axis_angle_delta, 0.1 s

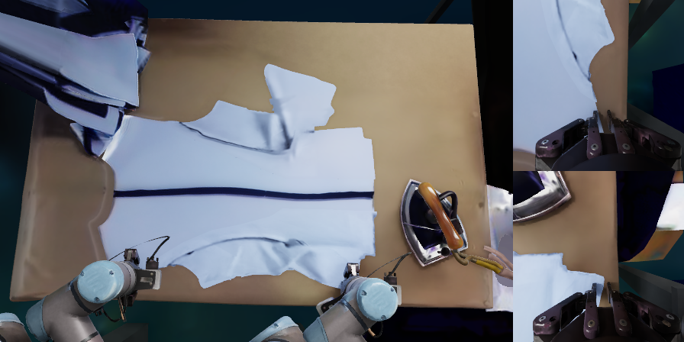R 231 -388 16, -1 0 -100, -100 3 1, 24. L 265 141 16, -1 1 -100, -100 4 1, 22. Camera 322 -143 1250, 17 -1 -99, 0 -100 2

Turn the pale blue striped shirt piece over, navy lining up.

right position: 0.0 -0.1 0.1; gripper: 0.0
left position: 0.1 -0.1 0.1; rotation: -0.52 -0.85 -0.01 0.4; gripper: 0.0
